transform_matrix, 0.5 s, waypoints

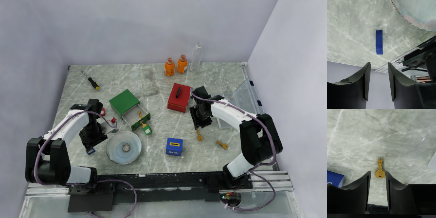R 263 -197 60, 25 6 -96, 22 -98 -1, 27. L 167 336 80, -9 15 -99, -84 -54 -1, 33. Camera -175 -1 952, 52 -2 -85, -3 -100 0
right matrix: 0.942 0.221 0.254 0.263 0.211 -0.975 0.064 -0.197 0.262 -0.006 -0.965 0.060; gripper: 0.027
left matrix: 0.533 -0.842 -0.087 0.167 -0.829 -0.540 0.148 0.336 -0.171 -0.007 -0.985 0.080; gripper: 0.033

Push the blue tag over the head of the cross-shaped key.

right matrix: 0.943 0.219 0.250 0.265 0.211 -0.976 0.061 -0.199 0.257 -0.005 -0.966 0.018; gripper: 0.026
left matrix: 0.538 -0.838 -0.087 0.166 -0.825 -0.545 0.152 0.340 -0.175 -0.010 -0.985 0.036; gripper: 0.032
